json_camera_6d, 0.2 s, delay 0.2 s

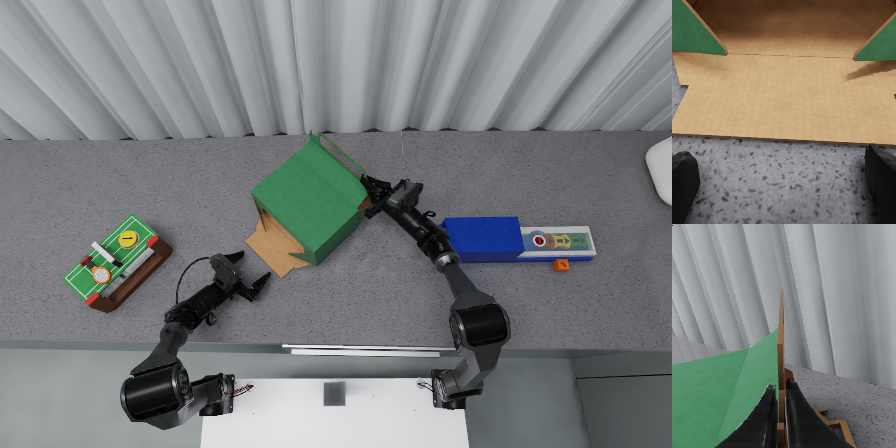R 75 -109 1005, -71 -65 27, 69 -57 44, 2. L -223 113 1076, 56 -46 69, 77 60 -23, 90. Camera 1056, 0 -38 -92
{"right": {"position": [0.075, -0.109, 1.005], "rotation": [0.134, -0.497, -0.857, 0.689, -0.575, 0.441], "gripper": 0.002}, "left": {"position": [-0.223, 0.113, 1.076], "rotation": [0.305, -0.654, -0.692, 0.770, 0.597, -0.226], "gripper": 0.090}}

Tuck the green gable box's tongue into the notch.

{"right": {"position": [0.065, -0.108, 0.983], "rotation": [0.083, -0.461, -0.883, 0.706, -0.599, 0.379], "gripper": 0.000}, "left": {"position": [-0.224, 0.112, 1.073], "rotation": [0.279, -0.661, -0.697, 0.784, 0.576, -0.231], "gripper": 0.090}}
